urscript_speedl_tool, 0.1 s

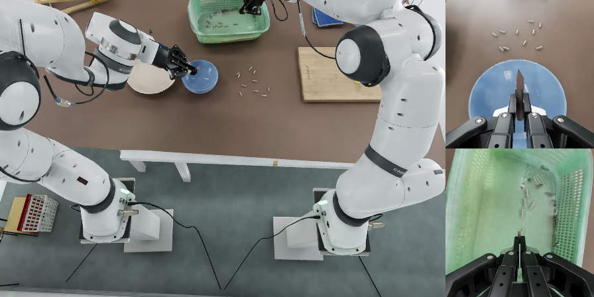R 76 827 889, -44 88 15, -26 -29 92, 4. L -106 835 622, 76 64 3, 4 -1 -100, 11. Camera 923, 0 93 37, 100 0 0

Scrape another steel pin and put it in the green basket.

speedl(in_tool([-0.004, 0.004, 0.066, -0.03, -0.04, -0.06]), a=5) # right
rq_move(254) # right
speedl(in_tool([0.000, 0.000, 0.000, 0.00, 0.00, 0.00]), a=5) # left
rq_move(255) # left
